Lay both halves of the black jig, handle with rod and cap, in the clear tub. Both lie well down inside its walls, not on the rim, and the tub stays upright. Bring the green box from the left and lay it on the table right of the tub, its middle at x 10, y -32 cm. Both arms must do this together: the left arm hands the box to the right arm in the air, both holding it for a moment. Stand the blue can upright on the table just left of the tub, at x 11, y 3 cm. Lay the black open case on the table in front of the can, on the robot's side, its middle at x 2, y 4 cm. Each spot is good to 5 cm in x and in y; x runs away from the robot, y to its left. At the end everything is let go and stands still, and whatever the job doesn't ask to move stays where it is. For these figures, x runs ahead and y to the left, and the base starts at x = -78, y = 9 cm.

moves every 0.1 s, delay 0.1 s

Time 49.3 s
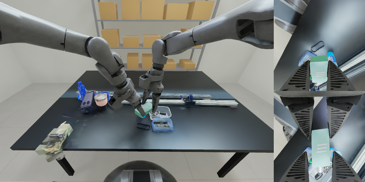C533 R515616377486599490442500581082e580510322 L503616368535590525441500581058e415490312 E500533

R499504498
R500502499
hold
R500502500
R500502499
R500502499
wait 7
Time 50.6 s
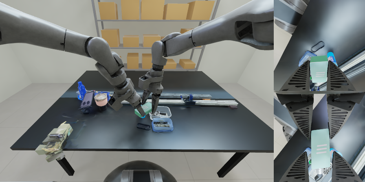C533 R515617376486598490442500581082e580511322 L503616368535590525441500581058e415490312 E500533

hold
R500500500500500500460
R500500500500500500460
R501500500500500500460
R501500500499500500460
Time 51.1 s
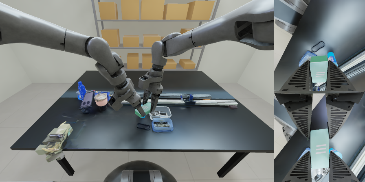C533 R515617377486598490442500581061e580511322 L503616367535590525441500581058e415490312 E500533

R501500500499500500460
R500500500500500500460
hold
hold
